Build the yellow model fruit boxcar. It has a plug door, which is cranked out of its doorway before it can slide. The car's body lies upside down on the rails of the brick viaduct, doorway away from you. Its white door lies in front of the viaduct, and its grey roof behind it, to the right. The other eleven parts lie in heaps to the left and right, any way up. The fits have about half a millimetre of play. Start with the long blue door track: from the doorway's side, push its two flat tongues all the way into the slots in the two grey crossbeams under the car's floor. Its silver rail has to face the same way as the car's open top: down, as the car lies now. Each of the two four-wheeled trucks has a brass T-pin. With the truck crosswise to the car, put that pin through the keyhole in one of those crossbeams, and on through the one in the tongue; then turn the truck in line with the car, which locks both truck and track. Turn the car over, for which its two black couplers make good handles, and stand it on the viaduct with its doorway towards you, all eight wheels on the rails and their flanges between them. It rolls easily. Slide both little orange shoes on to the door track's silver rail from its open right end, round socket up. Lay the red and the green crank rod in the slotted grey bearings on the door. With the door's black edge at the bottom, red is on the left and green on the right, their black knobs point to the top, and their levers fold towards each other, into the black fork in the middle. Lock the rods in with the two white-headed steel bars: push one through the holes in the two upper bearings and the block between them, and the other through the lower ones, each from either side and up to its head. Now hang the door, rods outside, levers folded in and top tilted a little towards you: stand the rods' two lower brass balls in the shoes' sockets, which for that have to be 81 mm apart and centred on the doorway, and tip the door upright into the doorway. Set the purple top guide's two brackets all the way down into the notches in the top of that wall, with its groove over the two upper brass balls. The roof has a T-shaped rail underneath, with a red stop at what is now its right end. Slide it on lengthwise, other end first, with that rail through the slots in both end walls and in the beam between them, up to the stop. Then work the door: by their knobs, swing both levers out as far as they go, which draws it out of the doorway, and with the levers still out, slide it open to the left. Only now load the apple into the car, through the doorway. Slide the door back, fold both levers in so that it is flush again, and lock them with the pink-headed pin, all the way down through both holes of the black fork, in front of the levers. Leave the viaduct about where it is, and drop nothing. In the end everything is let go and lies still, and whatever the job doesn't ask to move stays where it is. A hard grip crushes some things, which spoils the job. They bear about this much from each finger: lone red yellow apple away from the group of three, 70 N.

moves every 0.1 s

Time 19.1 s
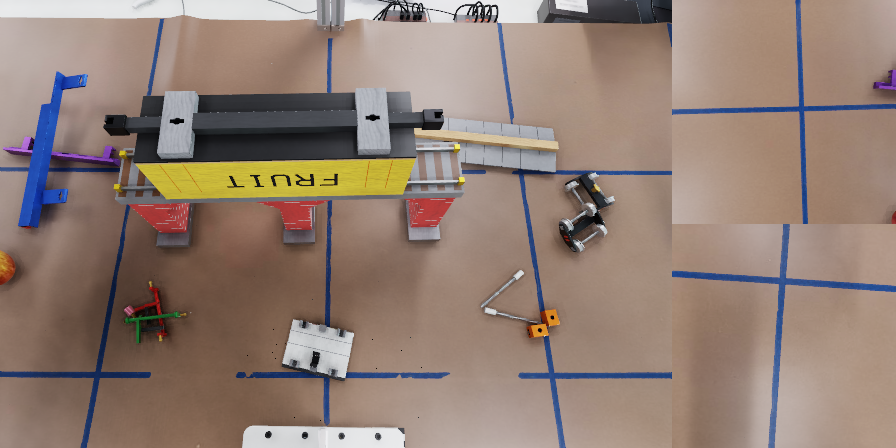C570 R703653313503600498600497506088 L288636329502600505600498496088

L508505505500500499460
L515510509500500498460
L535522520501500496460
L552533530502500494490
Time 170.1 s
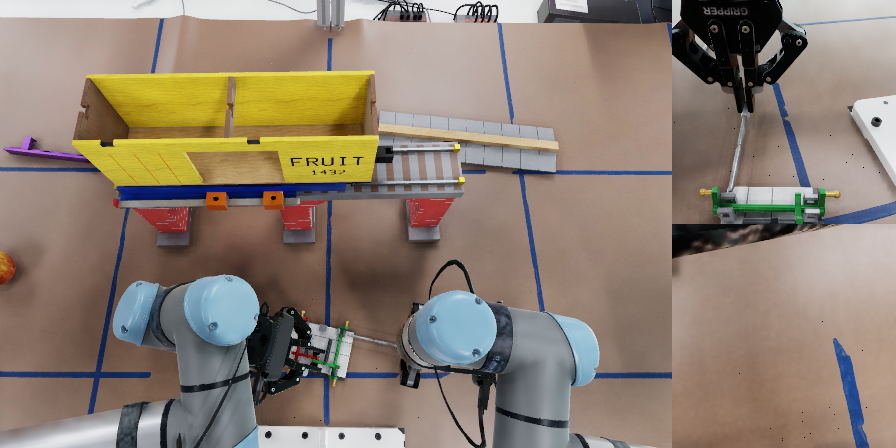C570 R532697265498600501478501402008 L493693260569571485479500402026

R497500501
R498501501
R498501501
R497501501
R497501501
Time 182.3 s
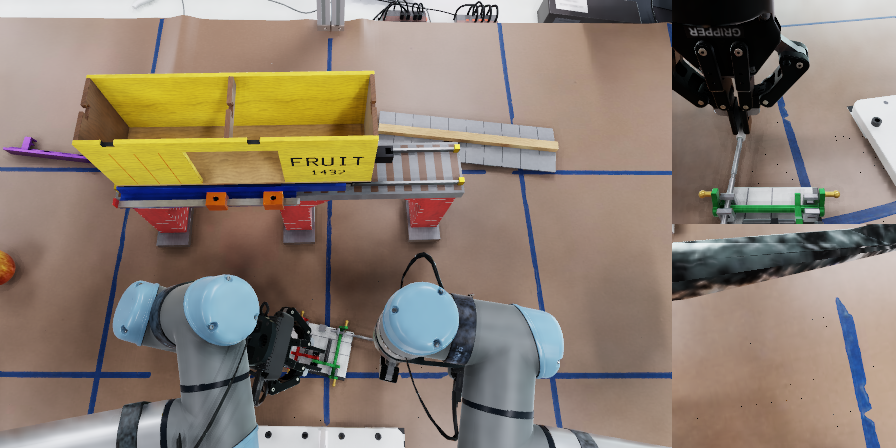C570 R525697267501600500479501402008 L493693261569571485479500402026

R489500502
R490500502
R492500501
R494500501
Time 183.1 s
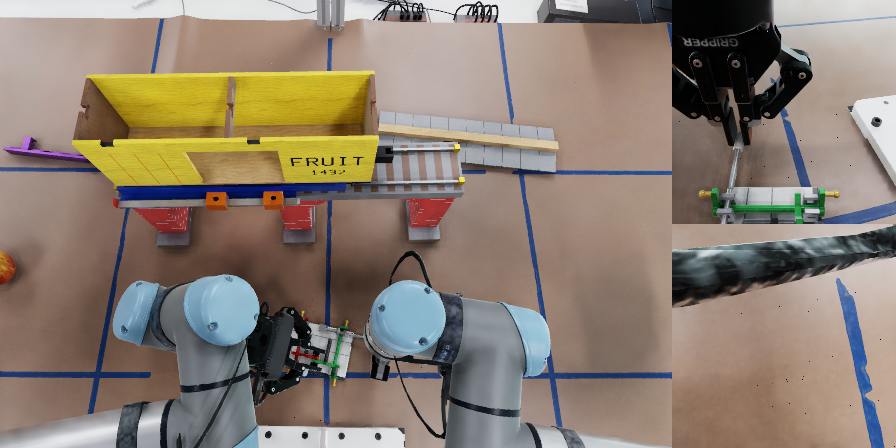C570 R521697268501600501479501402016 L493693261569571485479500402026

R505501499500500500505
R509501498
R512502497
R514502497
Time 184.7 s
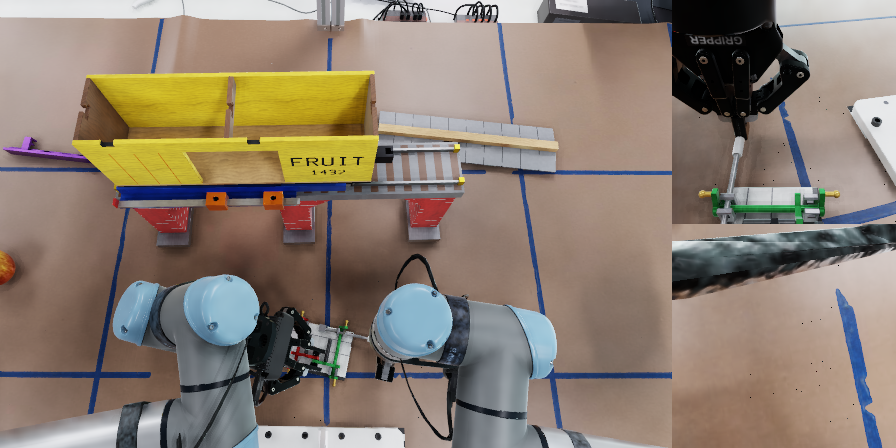C570 R523698267501600501479501402002 L493693261569571485479500402026

R483500504
R483500505
R483500505
R483500505
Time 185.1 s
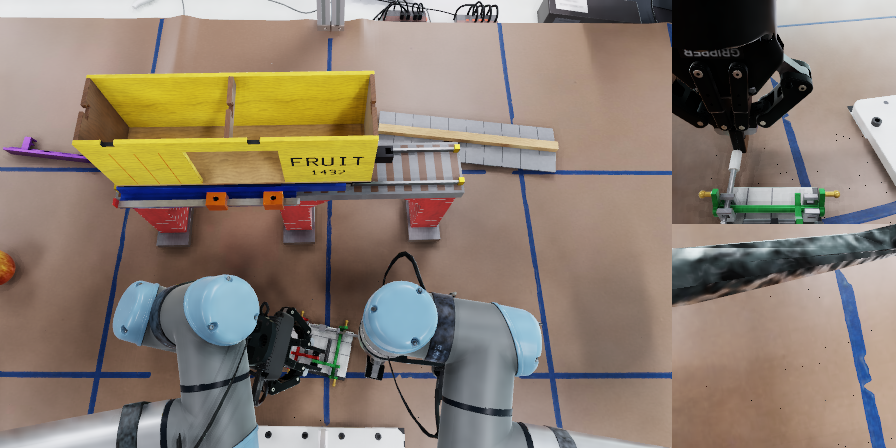C570 R519698268501600501479501402002 L493693261569571485479500402026

R483500505
R484500505
R487500504
R489500504
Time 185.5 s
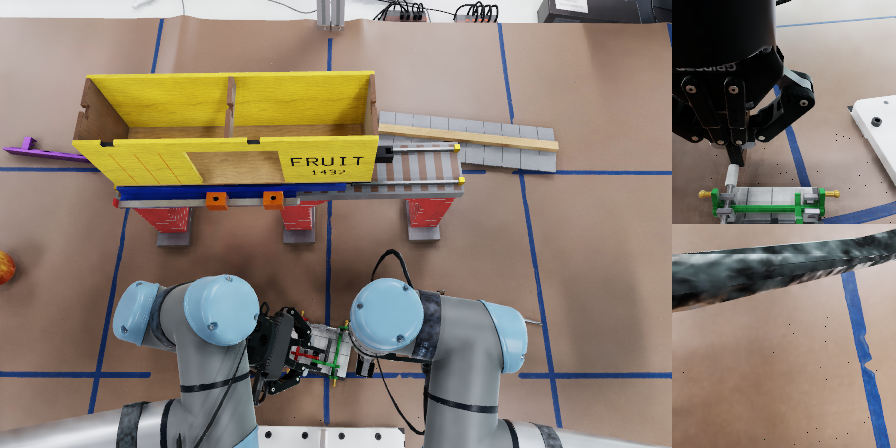C570 R515698269501600501479501402002 L493693261569571485479500402026

R492500503
R493500503
R495499503
R496499502
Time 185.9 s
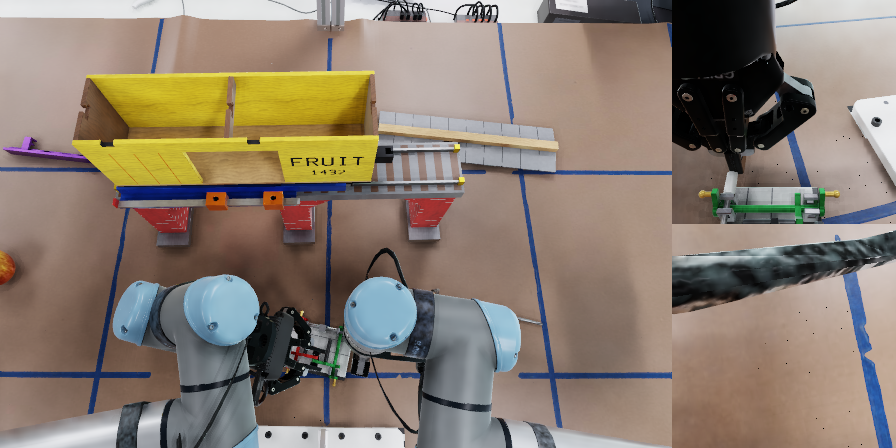C570 R514698269501600501479501402002 L493693261569571485479500402026

R498499502
R498500502
R499500502
R499500502
R499500502
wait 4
R502497500
R504495499
R512485498
R520475497500498500498
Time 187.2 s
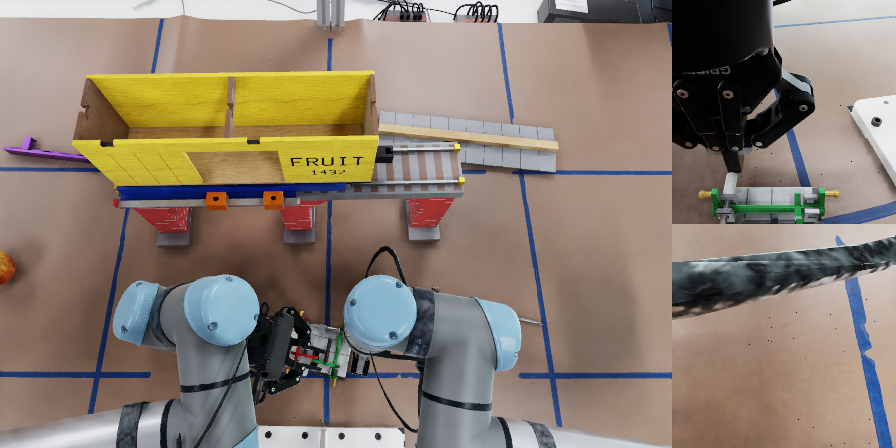C570 R514696269501600501479501402002 L493693261569571485479500402026

R532470497500486499498
R541466499501474499498
R549472503501453499498
R555478506501436499498
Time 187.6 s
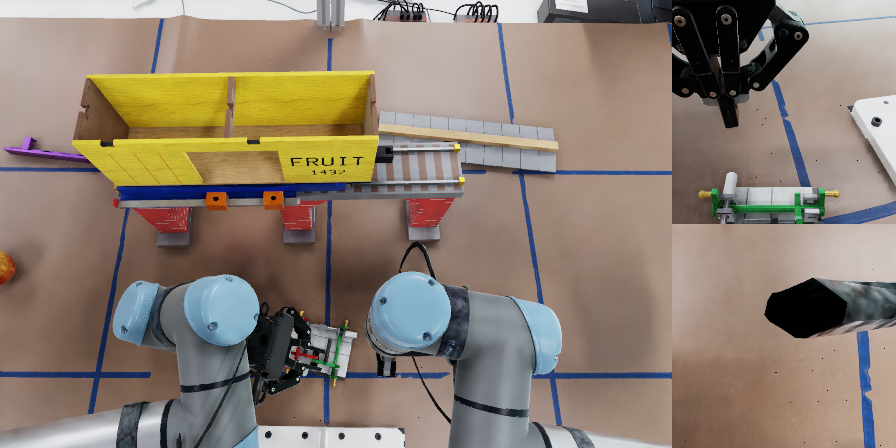C570 R523689269501600501499501400002 L493693261569571485479500402026

R558485509501423498498
R560489511501415498498
R561491512501411498523
R562492513502408498523
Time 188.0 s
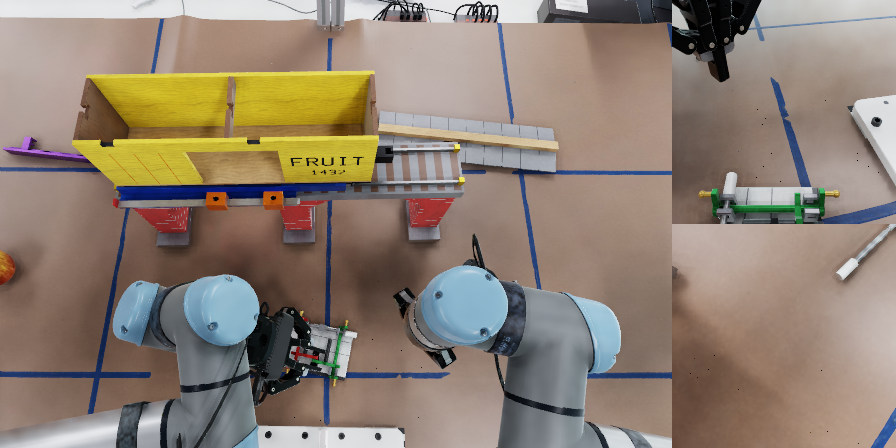C570 R536686272501600503560502420002 L493693261569571485479500402026

R563493513502405498523
R564493514502403498523
R566492514502400498514
R567492514502397497500
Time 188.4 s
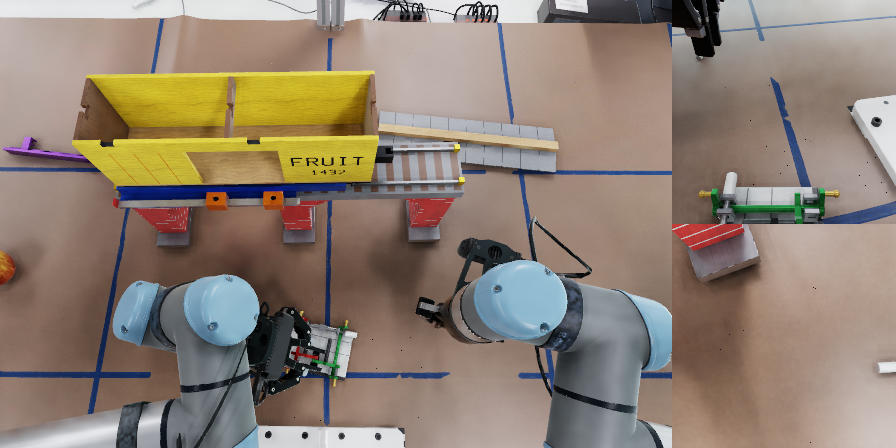C570 R549685274500600505597501477025 L493693261569571485479500402026

R569492514502395497500
R570491514502392497500
R571491514502391497500
R572491514502390497500
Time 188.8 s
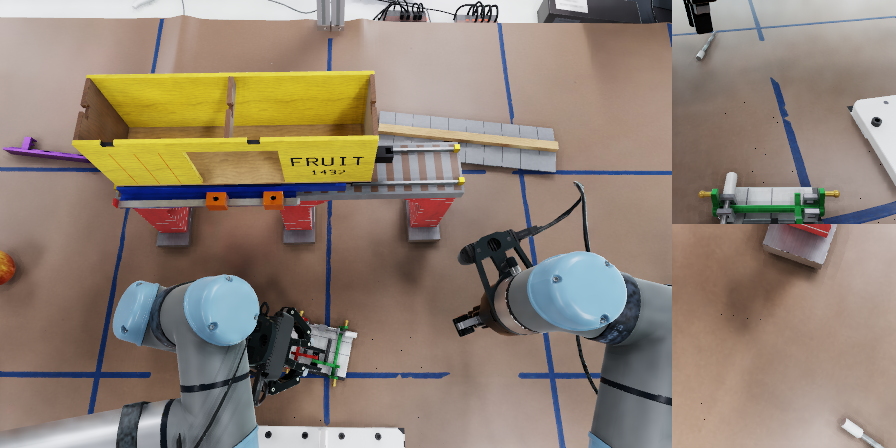C570 R562684277498600505590499543026 L493693261569571485479500402026

R564492513501401498500
R557493511501413498500
R545494508501432499500
R532495505501451499500
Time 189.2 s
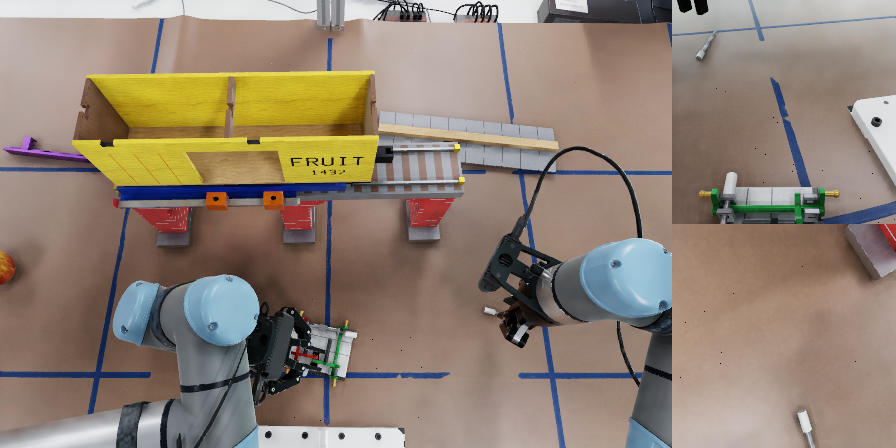C570 R574682280497600504546498589026 L493693261569571485479500402026

R520497503501469500500
R511498501500484500500
R506499500500492500500
R503499500500497500500
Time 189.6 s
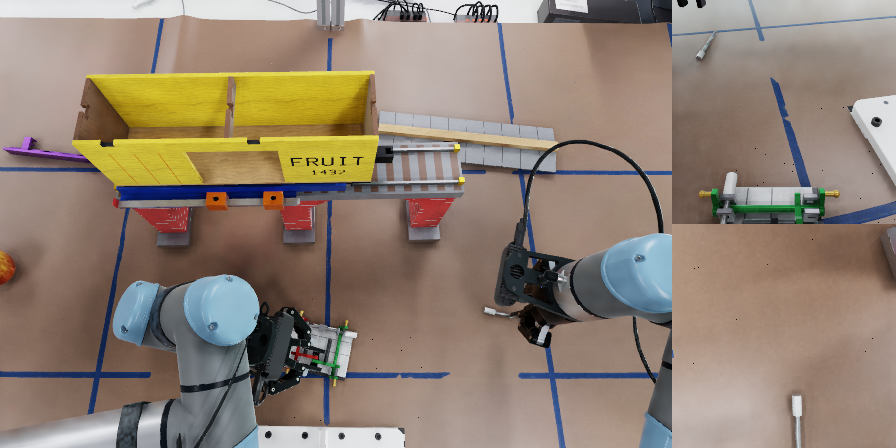C570 R577682280496600504528497596026 L493693261569571485479500402026

R502499500
hold
hold
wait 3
R497504501
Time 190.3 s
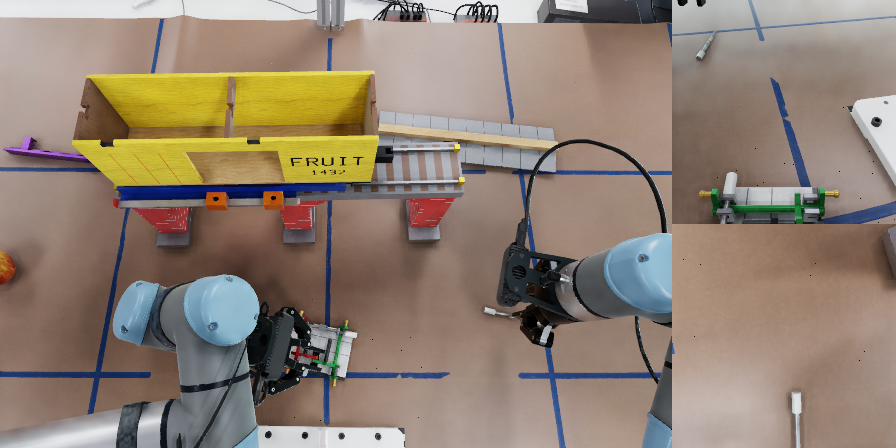C570 R578682280496600504527497596026 L493693261569571485479500402026

R494508501
R486517504500500499500
R479525505
R477533506500499498500
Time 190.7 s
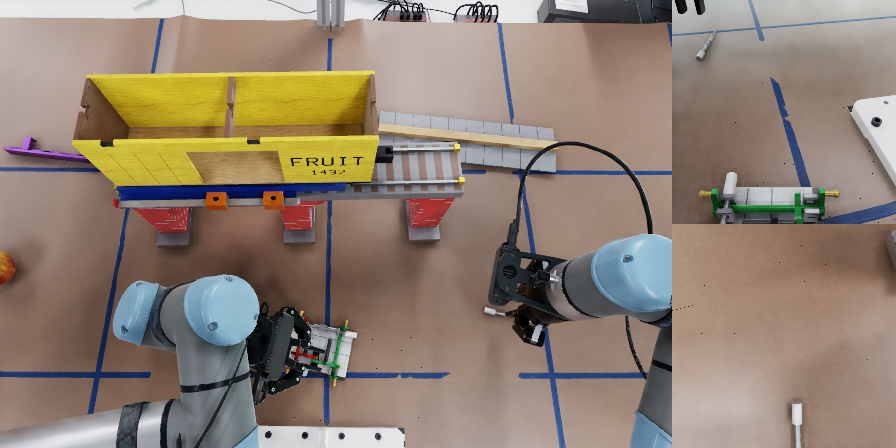C570 R575685281497600504527497596026 L493693260569571485479500402026

R478538506
R483539505
R488538503
R492533502
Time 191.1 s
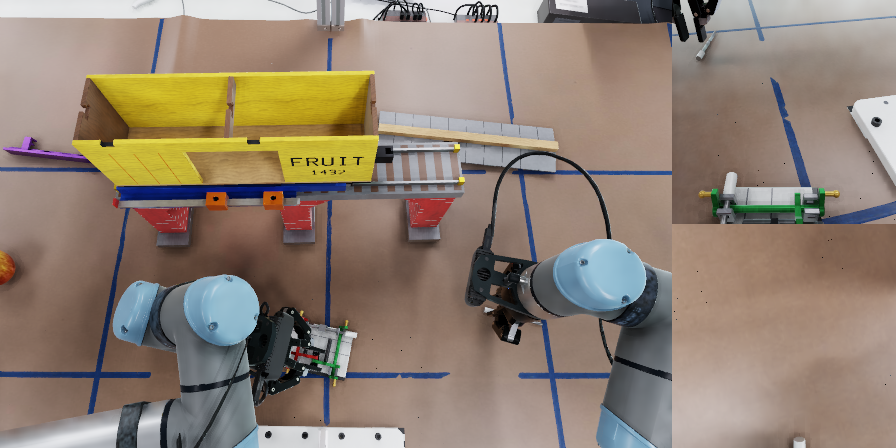C570 R571694282498600504527497596026 L493693260569571485479500402026

R496529501
R497522501
R498516500
R499511500
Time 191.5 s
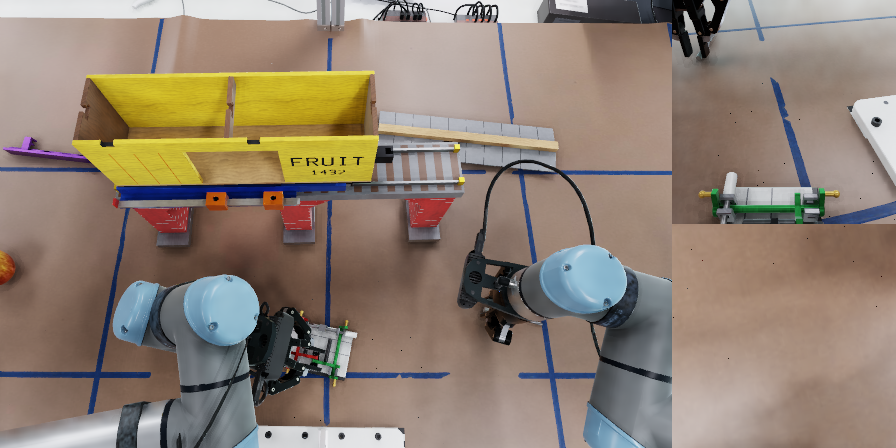C570 R570699283498600504527497596026 L493693260569571485479500402026

R499507500
R499504500
R499502500
hold
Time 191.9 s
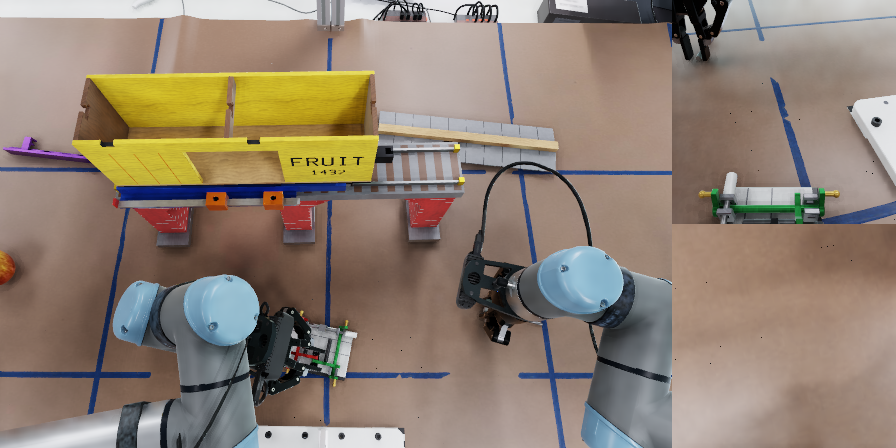C570 R570700283498600504527497596026 L493693260569571485479500402026

hold
hold
R500501500500500500475
R500500500500500500475
R500500500500500500475
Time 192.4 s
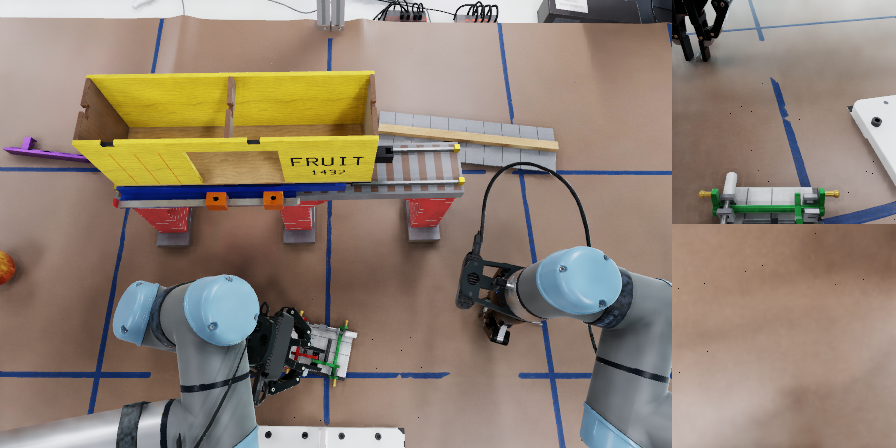C570 R570701283498600504527497596021 L493693260569571485479500402026

hold
R500500500500500500484
R500500500500500500492
R500500500500500500492
R500496500500500500492
R500491500
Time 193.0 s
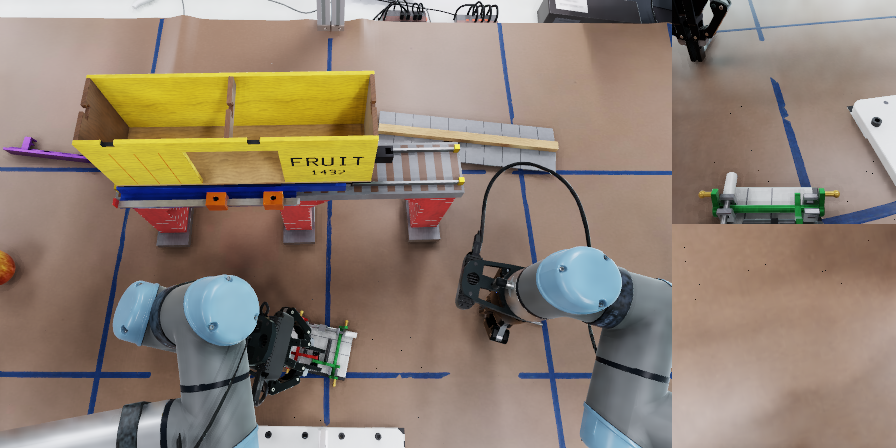C570 R570700283498600504527497596008 L493693260569571485479500402026

R500481499
R500472499500499500492
R496470495500487499492
R491471491500474498492
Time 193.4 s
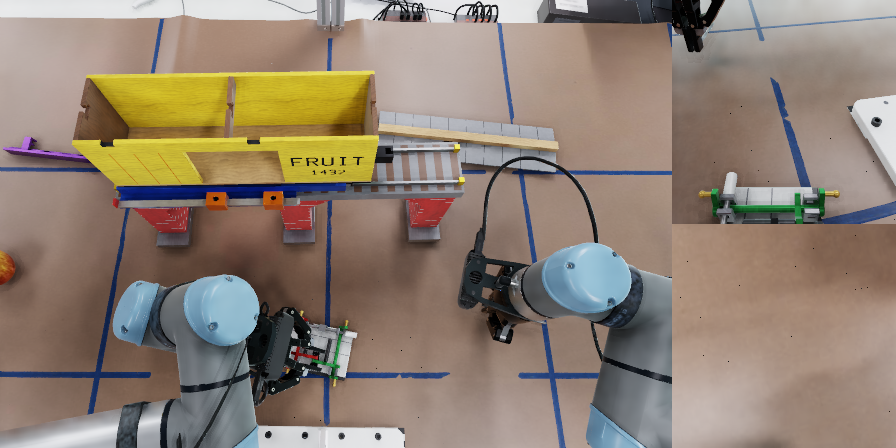C570 R569695282498600504523497597008 L493693260569571485479500402026

R483478483500454497492
R477485476499437497492
R470491471499423497492
R467495468499415497492
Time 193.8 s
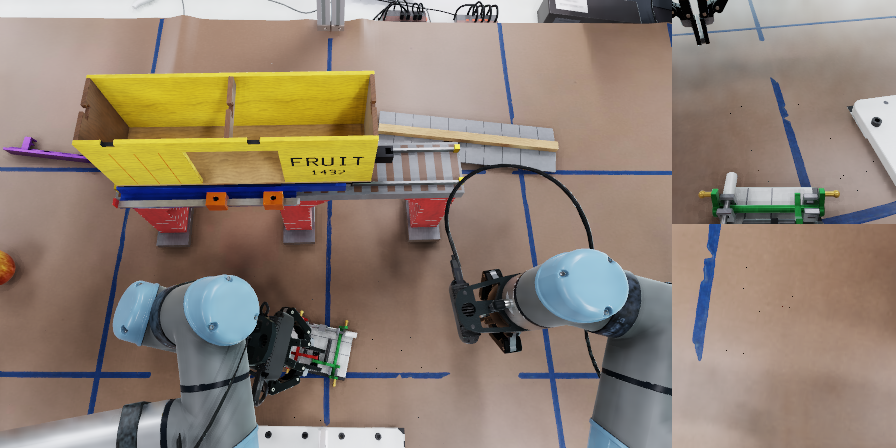C570 R564691277499600503477497597008 L493693260569571485479500402026

R465497466499411497492
R465498465500409497492
R464498464500408498492
R464498464499408498492
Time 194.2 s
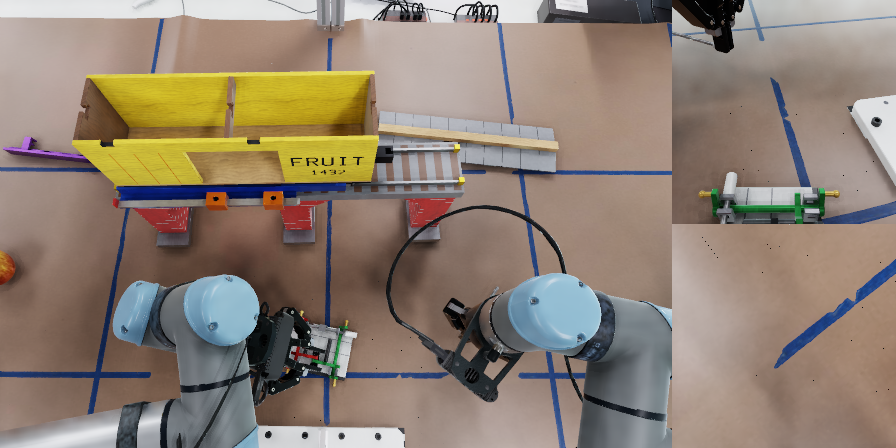C570 R557690270500600502422499562008 L493693260569571485479500402026

R464498464499407498492
R464498464499407499492
R464499464499407499492
R463499464499406499492
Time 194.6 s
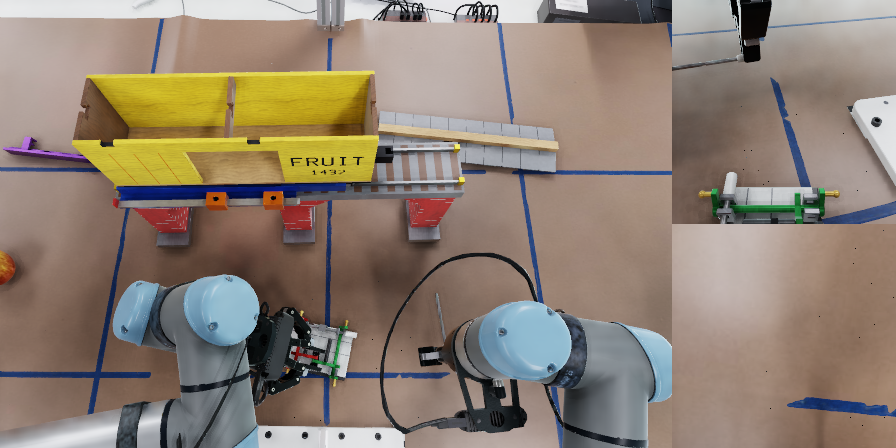C570 R547690261500600501402500481008 L493693260569571485479500402026

R463499464499406499492
R463498464499406500492
R465502467498415500492
R468506471498424500492
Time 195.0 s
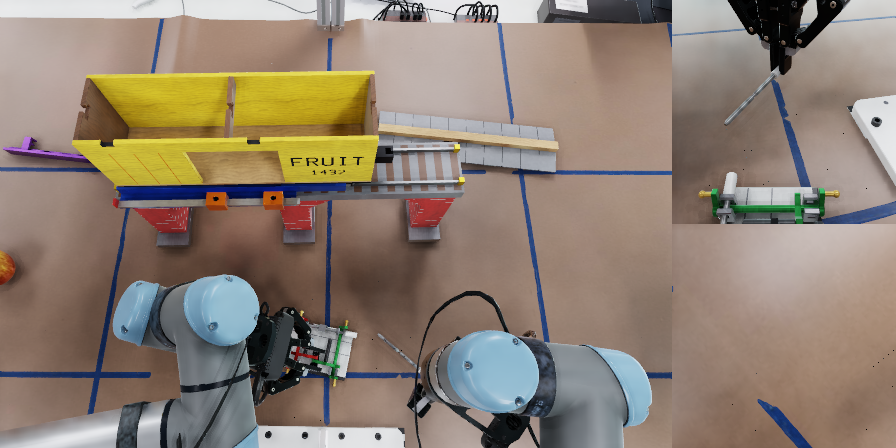C570 R539690252500600500442500419008 L493693260569571485479500402026

R473514479499445500492
R478521487499463500492
R484522493500479500492
R488520497500489500492
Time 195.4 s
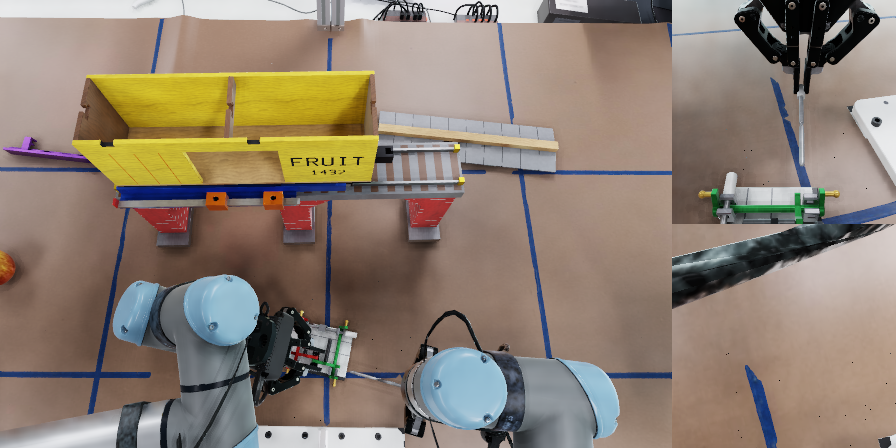C570 R533694249501600499474499403008 L493693260569571485479500402026

R492515499500495500492
R495509500
R498505500
R499503500
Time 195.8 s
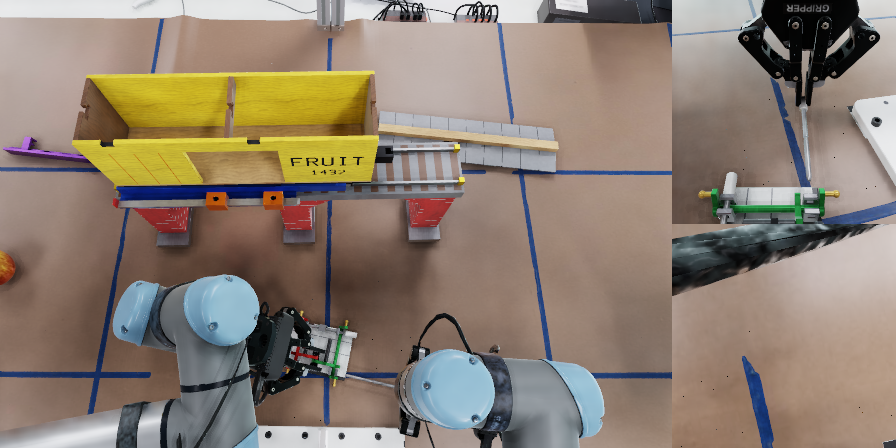C570 R532697248501600499478499402008 L493693260569571485479500402026

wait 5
R499499500
R497499501
R495500501
R494500502501499500492
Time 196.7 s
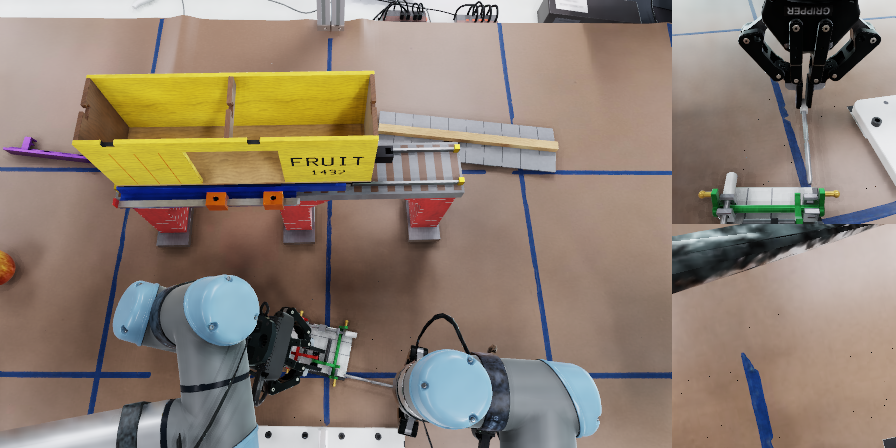C570 R531697248500600499478499402008 L493693260569571485479500402026

R494500502
R494500503
R496500502
R498500502
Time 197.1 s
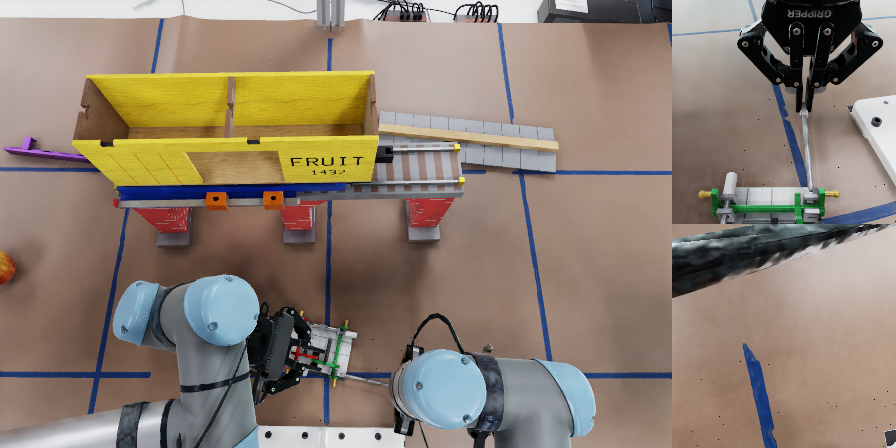C570 R529697249500600500479500402008 L493693260569571485479500402026

R499501501
hold
hold
hold
hold
hold
R500499501
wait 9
R500501500
R500502500
hold
hold
hold
hold
hold
hold
hold
hold
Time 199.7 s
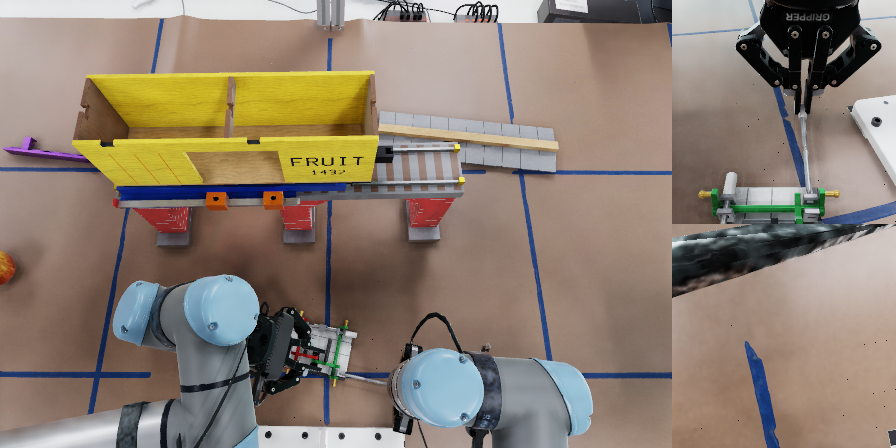C570 R529698249500600500479500402008 L493693260569571485479500402026

hold
R499499500
R498499501
R497499501
R498500501
R498500501
R497500501
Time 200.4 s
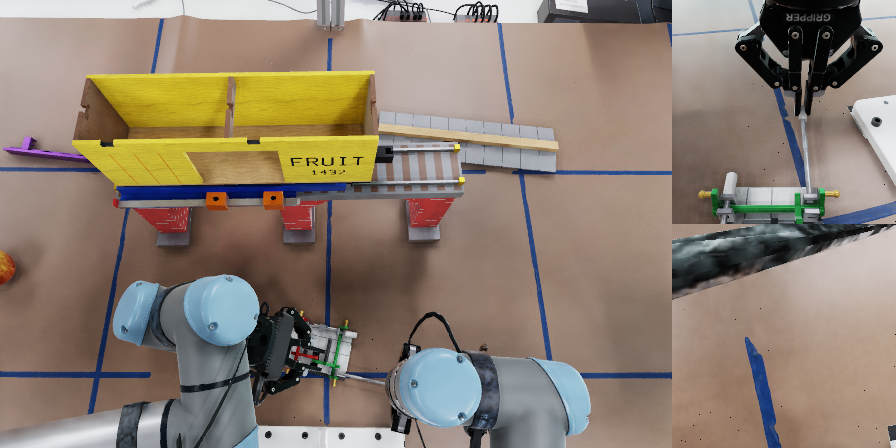C570 R528697249500600500479500402009 L493693260569571485479500402026

R498500501
R498500501
R498500501
R498500500
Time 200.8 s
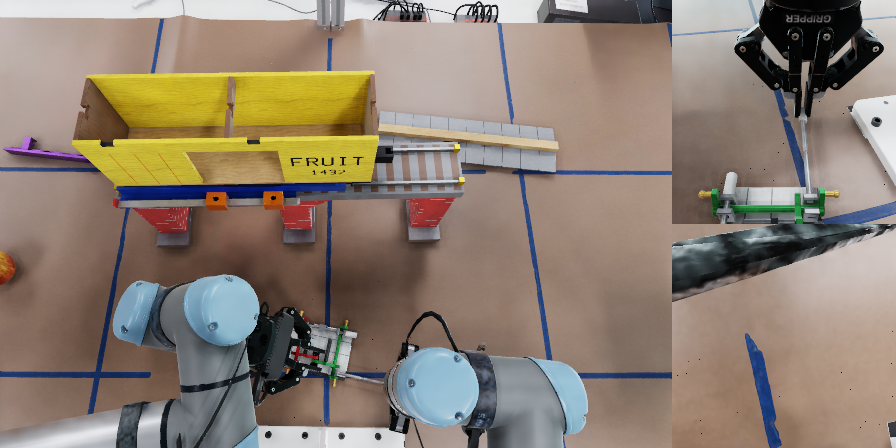C570 R528697250500600500479500402009 L493693260569571485479500402026

R498500500
R497500501
R498500501
hold
hold
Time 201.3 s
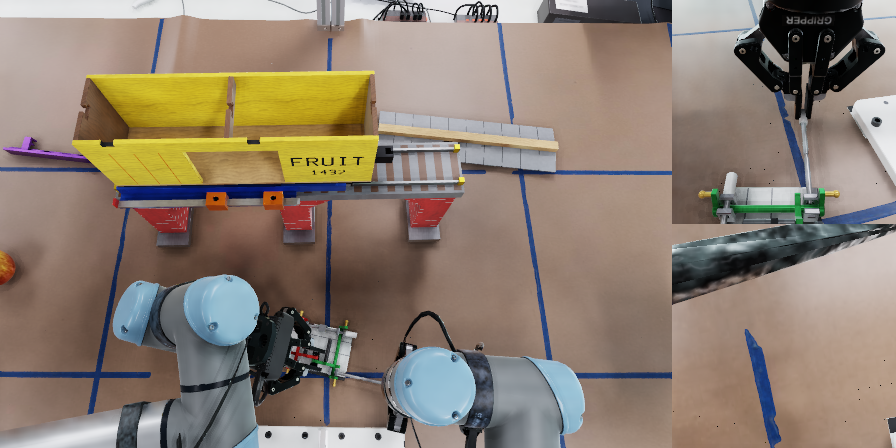C570 R527697250500600500479500402008 L493693261569571485479500402026

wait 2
R498500500
R496500501
R493500502
R490500502
R488500503
R487500503
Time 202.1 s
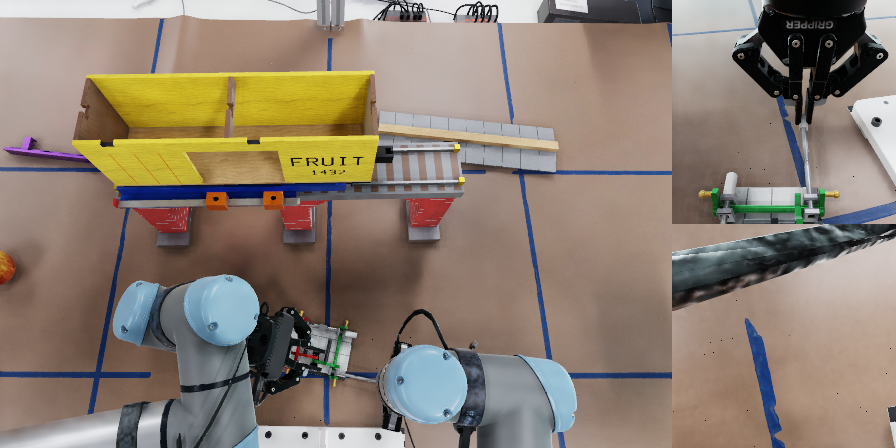C570 R525697250500600500479500402008 L493693261569571485479500402026

R486500503
R486500503
R487500503
R488500503
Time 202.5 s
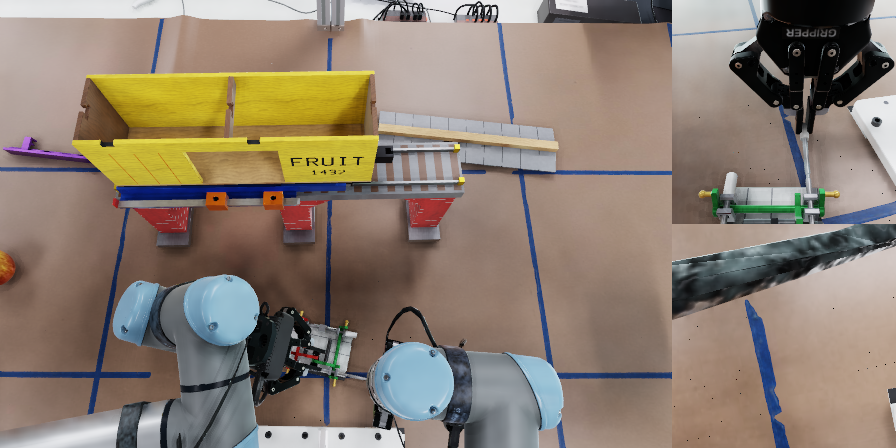C570 R521697251500600500479500402008 L493693261569571485479500402026

R489500502
R490500502
R492500502
R494500501
